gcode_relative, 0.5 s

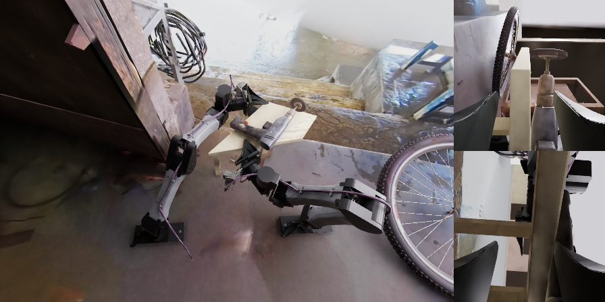R 279 -68 217, 88 48 -4, 2 5 100, 61. L 466 -170 238, 10 -99 0, 1 0 100, 61. Camera -126 15 929, 48 -1 -88, -6 -100 -2

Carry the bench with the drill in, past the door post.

T1 G91 G1 X3.1 Y0.5 Z0.6 A0.2 B0.1 C0.2 S34.6
T2 G91 G1 X-3.7 Y-0.2 Z0.5 A-0.3 B0.0 C-1.1 S34.6
